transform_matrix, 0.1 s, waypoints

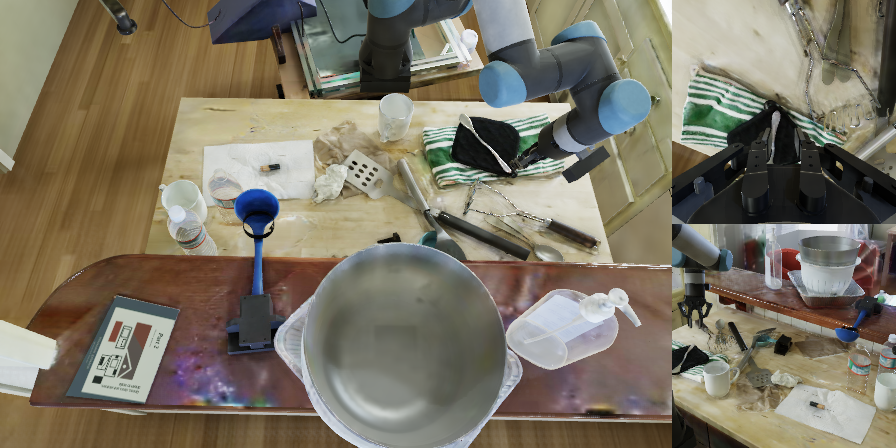R 406 284 113, -29 -18 -94, 59 -80 -3, 28. Camera 989 -115 935, -45 -1 -89, -2 100 0
matrix: 0.753 0.593 -0.287 0.406 0.567 -0.805 -0.177 0.284 -0.335 -0.029 -0.942 0.113; gripper: 0.028

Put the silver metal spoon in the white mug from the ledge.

matrix: 0.758 0.622 -0.197 0.459 0.612 -0.783 -0.115 0.298 -0.226 -0.033 -0.974 0.096
